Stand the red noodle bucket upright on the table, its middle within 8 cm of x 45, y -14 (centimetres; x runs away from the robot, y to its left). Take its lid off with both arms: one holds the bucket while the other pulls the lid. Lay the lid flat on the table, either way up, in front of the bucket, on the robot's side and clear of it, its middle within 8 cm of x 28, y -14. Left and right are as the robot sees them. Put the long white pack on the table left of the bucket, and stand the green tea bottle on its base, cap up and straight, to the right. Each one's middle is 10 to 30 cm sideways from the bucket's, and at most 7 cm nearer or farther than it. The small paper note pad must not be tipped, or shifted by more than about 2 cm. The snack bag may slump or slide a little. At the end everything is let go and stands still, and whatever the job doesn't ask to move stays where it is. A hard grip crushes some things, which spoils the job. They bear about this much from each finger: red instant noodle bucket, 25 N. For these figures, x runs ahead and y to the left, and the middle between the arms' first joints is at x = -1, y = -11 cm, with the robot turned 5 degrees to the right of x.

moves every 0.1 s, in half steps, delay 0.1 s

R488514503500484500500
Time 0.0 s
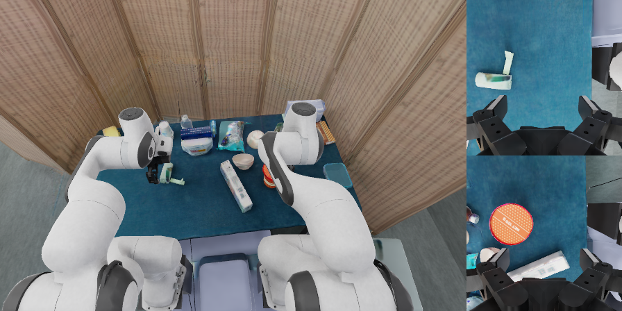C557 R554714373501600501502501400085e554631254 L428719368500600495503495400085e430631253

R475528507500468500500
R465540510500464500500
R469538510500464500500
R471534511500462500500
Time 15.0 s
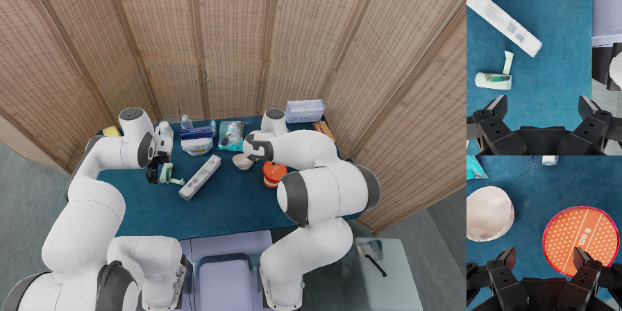C557 R541753402500600499595500469068e554625305 L428719368500600495503495400085e430631253

R498522500502500500460
R498518504502500500469
R498514502500500502479
R498518502500500502489
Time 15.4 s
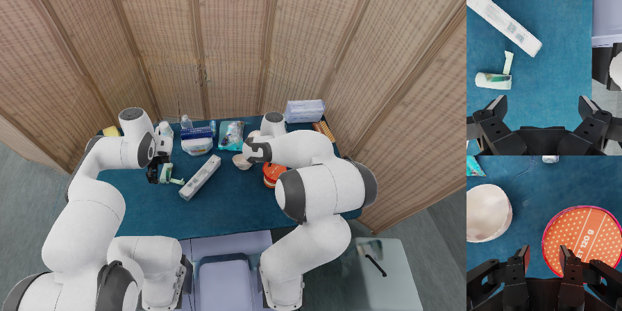C557 R541757402501600500595499469032e553625307 L428719368500600495503495400085e430631253

R498518504
R500516502
R498516500
R498510502
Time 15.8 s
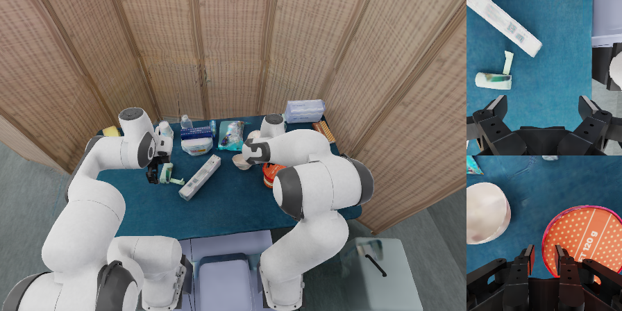C557 R541760402500600500595500469026e552626309 L428719368500600495503495400085e430631253

R498506504
hold
hold
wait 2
R500500502500500500474
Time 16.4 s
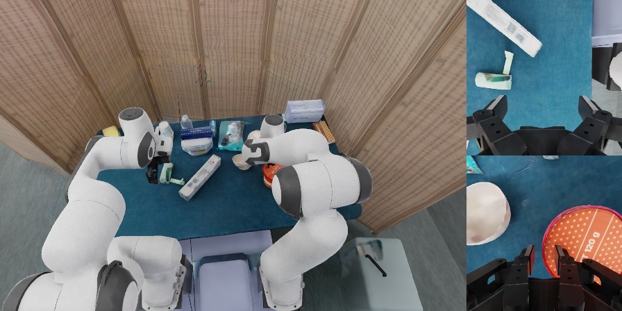C557 R541761402500600500595500469026e552626310 L428719368500600495503495400085e430631253

R500500500500500500474
R500500500500500500478
R500500500500500500487
hold
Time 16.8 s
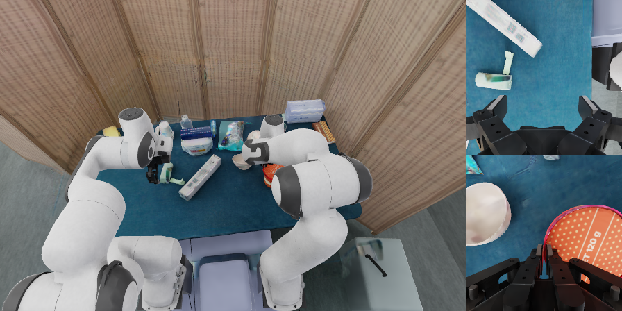C557 R541761402500600500595500469004e552626310 L428719368500600495503495400085e430631253

hold
hold
R498482498 L518516502505494491494
R494466495 L536530504510486479494
R484458482500496500496 L550546504515482472500
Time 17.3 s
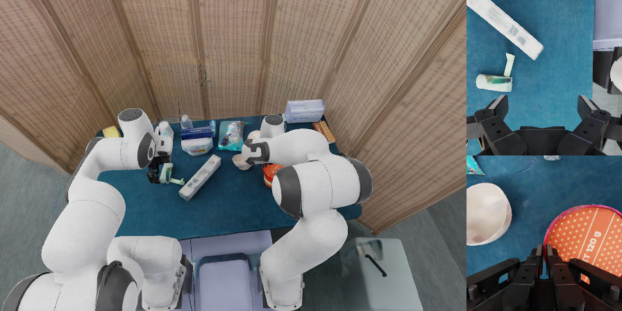C557 R540759402499600500595501469004e552625309 L430721368505600497506497400081e429631252

R475464473500490498496 L552548504517482472500
R469480468500480498496 L554548506518480470500
R471488471498472498496 L556548506516480470500
R471492469498468500496 L553548508516480470500
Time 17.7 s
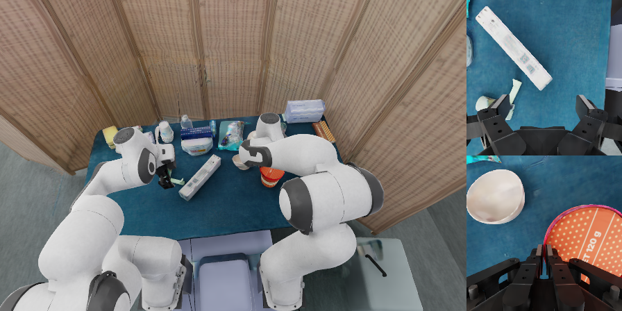C557 R535753397500600500598500481004e555624301 L440730369525596511521505402079e426633248

R468494466500468500496 L555546508518480470500
R460496461500468500496 L554546506518480470500
R458500461500470500496 L554546504518482470500
R458500465500470500496 L553548510518478468500e752508533
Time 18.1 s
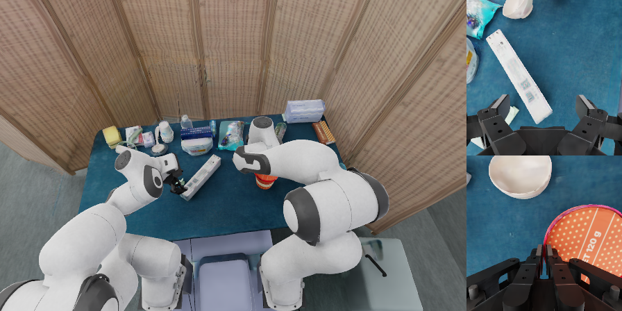C557 R527752391500600500600500505004e556623297 L451739370541588525535510407079e425634249

R476500481500482500496 L541540513515484476500e702510533
R494498495 L533532512514488482500e629510531
R506500503 L519522510511492491500e562504523
L504508502e503496508
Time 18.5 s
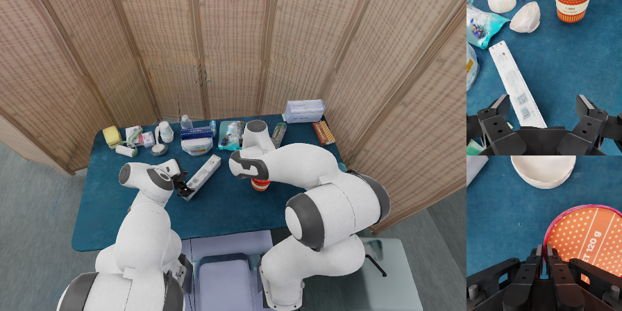C557 R523752387499600500599501515004e557623295 L456744371549581533543510410079e452635251

L502494498e466488498
L502498498e468488500
Le471488503
Le471488503
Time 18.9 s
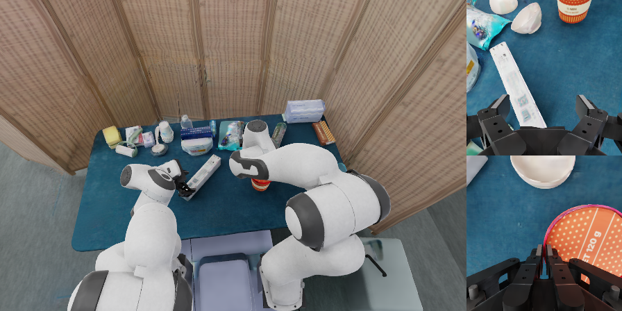C557 R523752387500600499599501515004e557623295 L457745372549580534544511411079e455635253

Le473488503
Le473488503
Re500500500 L500500500500500500500e492496501
R487500488500490498496 L515508514502496496500
R474500479500482498496 L531518528505494491500
R459500467500474500496 L548530538508492487500
R458498465500470502496 L550536538508490485500
R459498469500468502496 L551538532512488483500
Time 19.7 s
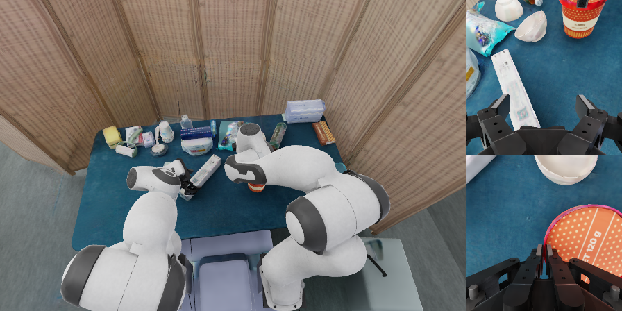C557 R517752383501600500595499530004e556623294 L463748377553575539549510413079e452630263

R459500473500468502496 L551542526514486480500
R456500479500472500496 L549546516515482478500
R454500483500474500496 L549548512515482474500
R447500492500472500496 L550548504517482474500
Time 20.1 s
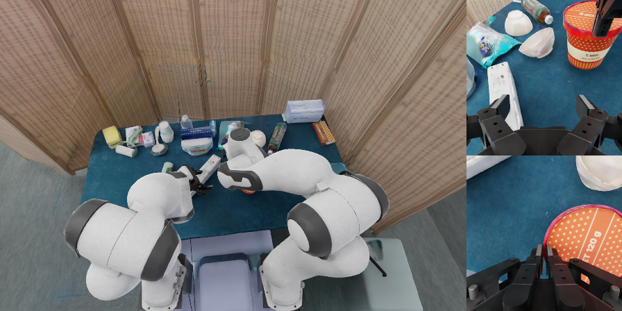C557 R508752378501600500586499551004e556623293 L474757381559563551560509420079e447625283

R443502502500472502496 L546550499517482474500
R444504512500472502496 L543554497517480476500
R446504516500470502496 L540554499517480476500
R471504511500482500496 L520534502510488487500
